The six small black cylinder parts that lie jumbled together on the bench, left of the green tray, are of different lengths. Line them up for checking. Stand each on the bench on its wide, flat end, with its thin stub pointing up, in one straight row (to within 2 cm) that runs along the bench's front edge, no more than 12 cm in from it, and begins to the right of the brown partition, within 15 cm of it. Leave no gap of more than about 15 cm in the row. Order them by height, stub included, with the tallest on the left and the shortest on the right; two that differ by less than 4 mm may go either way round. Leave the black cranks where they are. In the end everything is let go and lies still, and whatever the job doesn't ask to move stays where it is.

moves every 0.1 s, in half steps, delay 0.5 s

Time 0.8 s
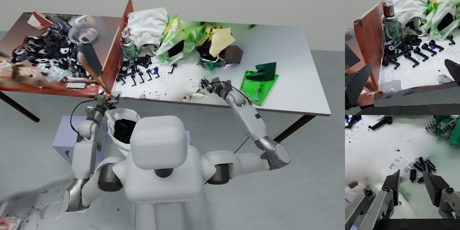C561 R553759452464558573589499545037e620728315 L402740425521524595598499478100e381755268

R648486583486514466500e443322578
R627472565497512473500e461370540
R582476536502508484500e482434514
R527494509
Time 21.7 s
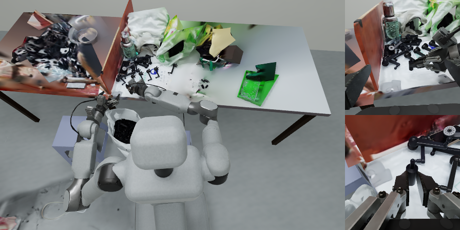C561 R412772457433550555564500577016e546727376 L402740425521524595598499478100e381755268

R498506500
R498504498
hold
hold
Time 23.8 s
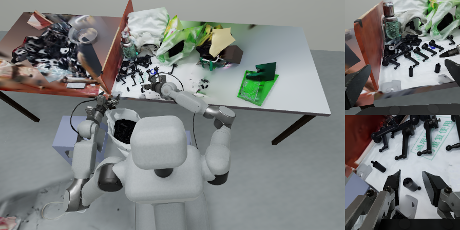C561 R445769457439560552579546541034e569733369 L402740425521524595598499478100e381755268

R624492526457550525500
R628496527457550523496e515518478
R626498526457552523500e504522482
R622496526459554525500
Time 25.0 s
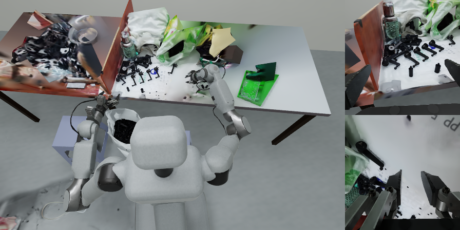C561 R517769470454578542517555418031e586738357 L402740425521524595598499478100e381755268

R575522515481536510500
R541512509489520507500e489496509
R517504506498508504500e489502505
R498498504
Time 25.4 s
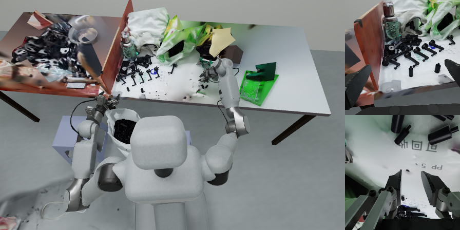C561 R545772475460584538468526409031e584735360 L402740425521524595598499478100e381755268

hold
hold
hold
hold
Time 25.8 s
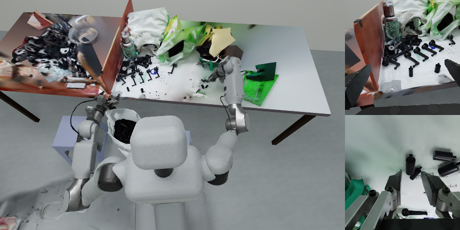C561 R558777478464586535448513416031e583732363 L402740425521524595598499478100e381755268

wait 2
R498508502
R496516504
R496526504
R498532504
R500528502
R500524500
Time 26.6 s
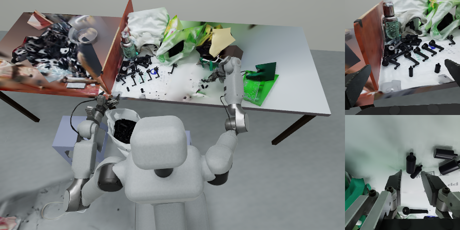C561 R558777478463586536447513416031e582733363 L402740425521524595598499478100e381755268

R500514500
R500508500
R498504498498498500477
R498504496498498500477
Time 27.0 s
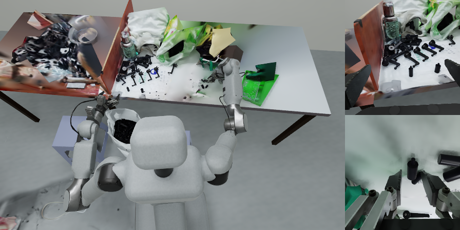C561 R557781479463585536447513416031e581734363 L402740425521524595598499478100e381755268

R500502498500498498485
R500500500500500498494
R500502498500500498494
R502502498500500500494
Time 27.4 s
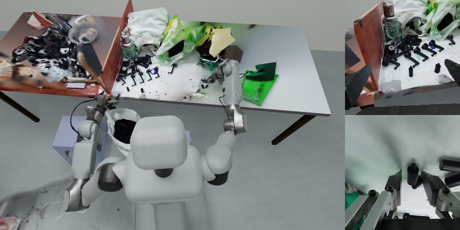C561 R558783480462585536447513416027e581734363 L402740425521524595598499478100e381755268

hold
hold
hold
hold
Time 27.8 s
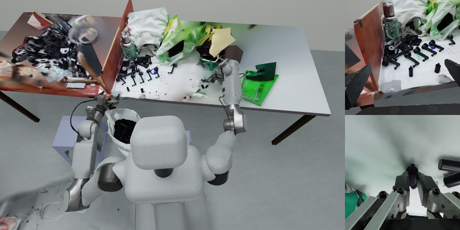C561 R557783479462585536448513416015e581734363 L402740425521524595598499478100e381755268

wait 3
R500492500
R498484498
R492460497502496498490
R484440496504494496490
R461440491517482490490
R439450485526468485490
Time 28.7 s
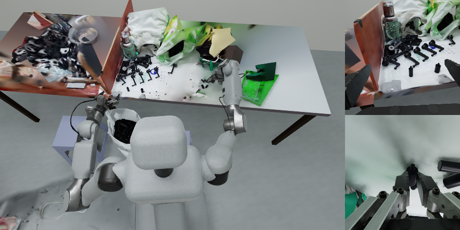C561 R557783479462586536448512416015e581734363 L402740425521524595598499478100e381755268

R412476476533456478490
R400488477539448472490
R393498470540446468490
R395500470540448468490
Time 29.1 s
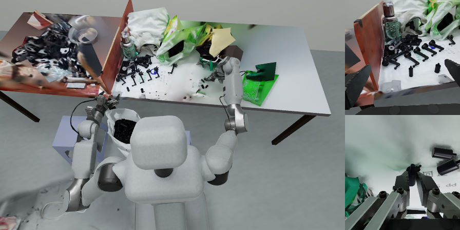C561 R555776478463585537451515414015e582734362 L402740425521524595598499478100e381755268

R393500470540448466490
R395500468538450464490
R393500468538450464490
R393500468539452462490
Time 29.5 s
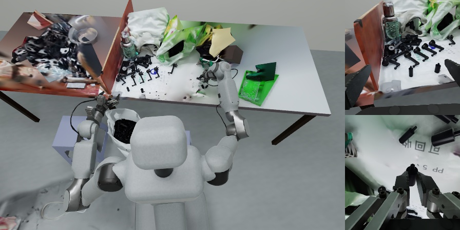C561 R539771474464581546484543411015e585740356 L402740425521524595598499478100e381755268

R393502468537454460490
R389500467537454460490
R389498467537454458490
R387498467535456456490
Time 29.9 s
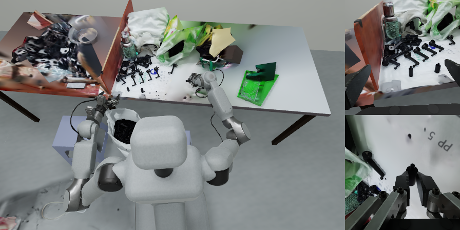C561 R519771469466575556528565430015e586745351 L402740425521524595598499478100e381755268

R387498467535458454490e465502524
R387496467535458454490e459502525
R389498467533460453490
R393498470536462452490
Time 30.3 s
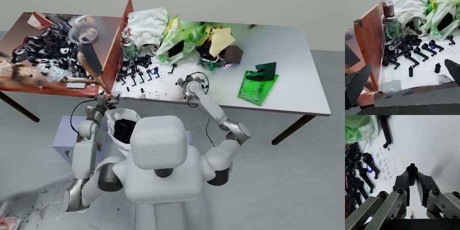C561 R500771464468568566566566464015e586745351 L402740425521524595598499478100e381755268

R399498470533466453490
R406504473529470455490
R434512482520478468490
R457524487512486479490e471506507
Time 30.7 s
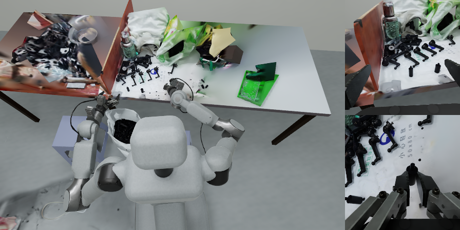C561 R480772459471560574591541502015e579745356 L402740425521524595598499478100e381755268

R482532496505494491490e484516496
R489540493
R498536498
R496530496
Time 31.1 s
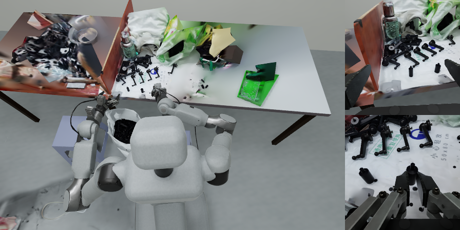C561 R461772454471552580595507530015e571742363 L402740425521524595598499478100e381755268

R494520495
R494512495
R494504495
R494504495
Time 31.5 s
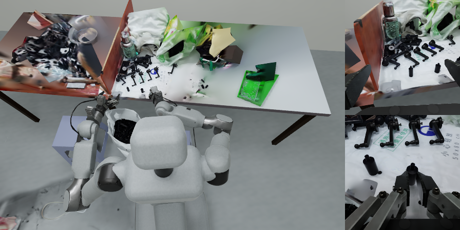C561 R458778454471551581594500534015e568743363 L402740425521524595598499478100e381755268

R494504495
R494504495
R494504495
R494504495
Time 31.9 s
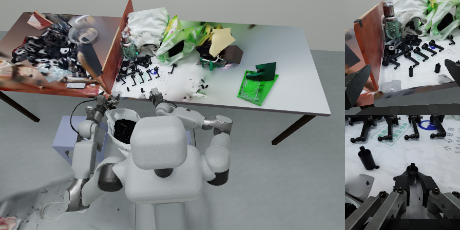C561 R458781454471551581594500533015e567744362 L402740425521524595598499478100e381755268

R494502495
R496502496
R498502496
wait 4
R500502500500500500517
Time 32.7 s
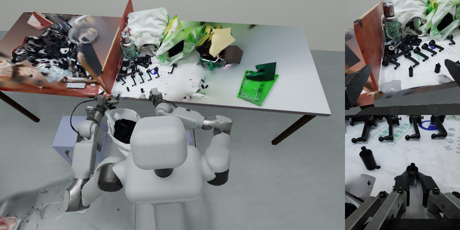C561 R458781453471551581594500534015e567744362 L402740425521524595598499478100e381755268

R500500500500500500517
R503490494500500500514
R505474494502502500505
R514452487
R522436482
R548430499502496500500
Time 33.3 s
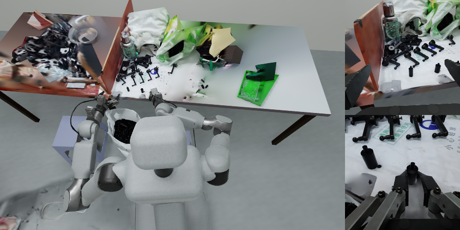C561 R458781453471551581594500534017e567744362 L402740425521524595598499478100e381755268

R569438516500492500500
R602456540500492500500
R613470549498490500500
R629482555498492498500
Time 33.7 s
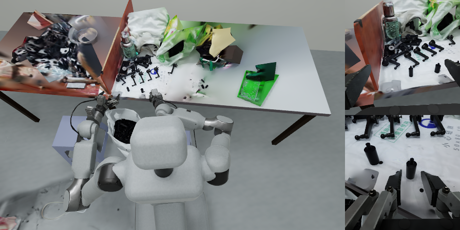C561 R459780450472552580594499534031e568744362 L402740425521524595598499478100e381755268

R628482557500492498500
R630486557498492496495
R632486557498492496495
R632484559500492498494
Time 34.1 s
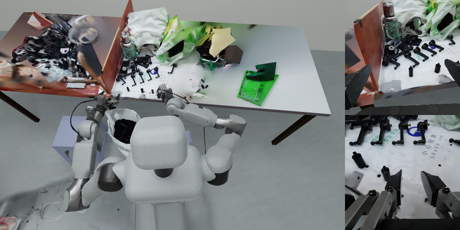C561 R472771451467554578592500539031e583737360 L402740425521524595598499478100e381755268

R634490560498494498500
R634504558498492496500
R634512558498492496500
R636524558498494496500
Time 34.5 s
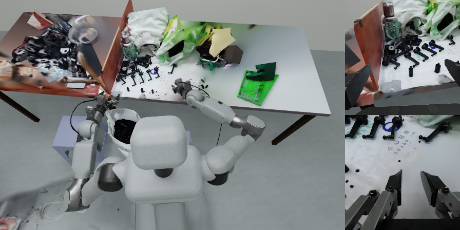C561 R499770461461558572588500548029e602725351 L402740425521524595598499478100e381755268

R632526557498494498500
R609526547498496498500
R586520540500498496500
R542510523
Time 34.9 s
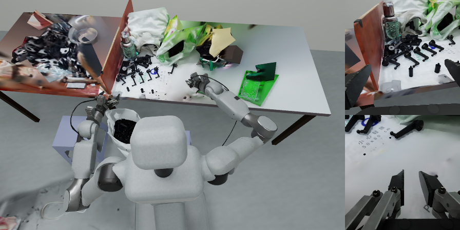C561 R524771470455560566583500556025e610717346 L402740425521524595598499478100e381755268

R520502514
R503494508
R497492506
R499490506
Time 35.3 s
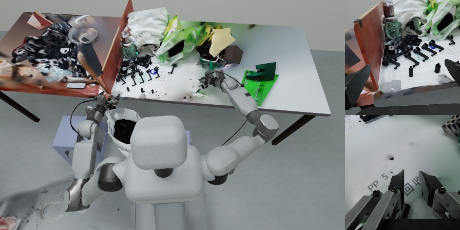C561 R545777478453562563580500560025e611714346 L402740425521524595598499478100e381755268

R499490506
R499490506
R498494504
R498496502
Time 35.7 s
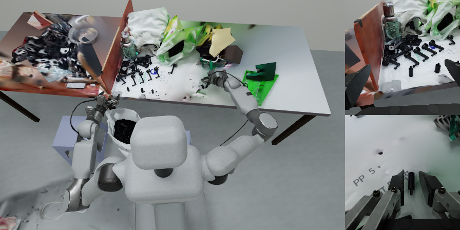C561 R550779480453562562579500561025e610714347 L402740425521524595598499478100e381755268

hold
hold
R502506502500504500500
R504514502500508500500
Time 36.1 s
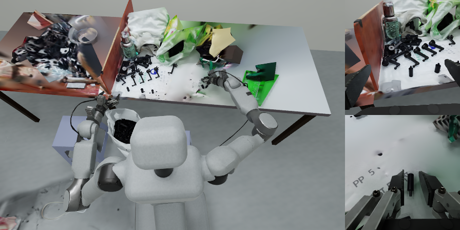C561 R550779481453562562579499561025e610714347 L402740425521524595598499478100e381755268

R500528496500506502500
R499536494498504502500
R500532496
R498524498
R502518498
R502514496
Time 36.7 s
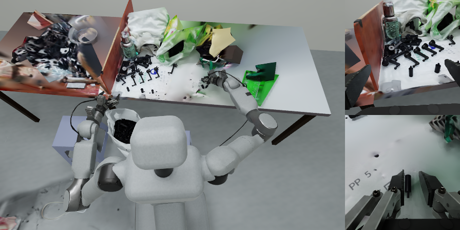C561 R551780482455561565581499558025e610715347 L402740425521524595598499478100e381755268

R500508496500500500481
R500504496500500500481
R500504496498500500489
R502506496
